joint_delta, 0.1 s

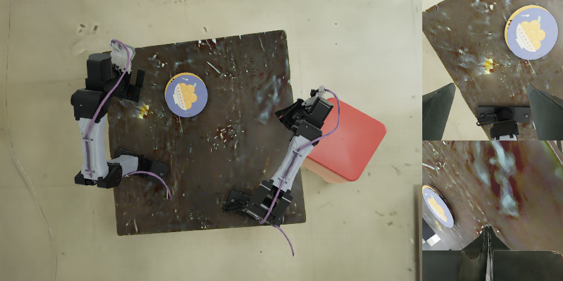R joints -11 100 71 -43 -34 20, 353 -193 101, 36 50 -79, -31 -73 -60, 0. L joints 11 84 110 -87 6 10, 270 274 310, 49 0 -87, -1 -100 0, 87. Camera 213 -184 1559, -2 12 -99, 33 -93 -12

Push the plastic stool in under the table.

R413478504518626555500
